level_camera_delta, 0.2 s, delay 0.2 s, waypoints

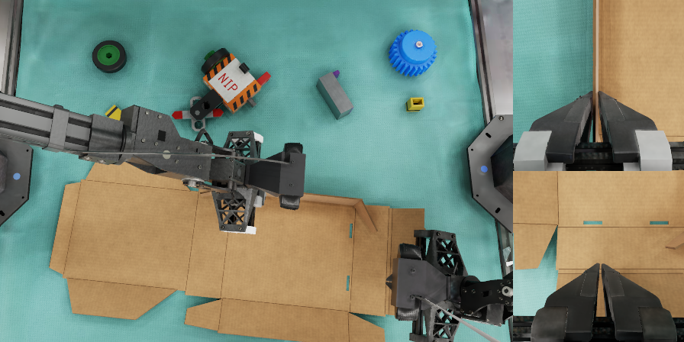R 225 711 -15, -42 90 6, 11 -1 99, 0. L 26 744 131, 43 90 -1, -8 3 -100, 3. Camera 786, 2 98 22, 100 -2 0

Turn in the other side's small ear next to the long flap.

R510503443499499501500 L498501501499500501497
